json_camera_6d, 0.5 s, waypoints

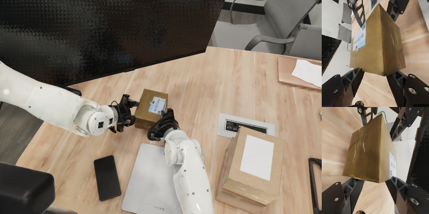R 11 42 902, -25 -38 89, 8 -92 -37, 45. L -99 14 913, 52 -8 85, -22 95 23, 45. Camera 839, 0 -59 -81
{"right": {"position": [0.011, 0.042, 0.902], "rotation": [-0.964, 0.019, -0.266, 0.085, -0.924, -0.373], "gripper": 0.045}, "left": {"position": [-0.099, 0.014, 0.913], "rotation": [0.824, 0.302, -0.479, -0.216, 0.950, 0.227], "gripper": 0.045}}

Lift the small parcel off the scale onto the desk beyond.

{"right": {"position": [0.001, 0.058, 0.937], "rotation": [-0.959, 0.029, -0.281, 0.081, -0.926, -0.370], "gripper": 0.044}, "left": {"position": [-0.093, 0.033, 0.944], "rotation": [0.831, 0.294, -0.473, -0.210, 0.952, 0.223], "gripper": 0.045}}
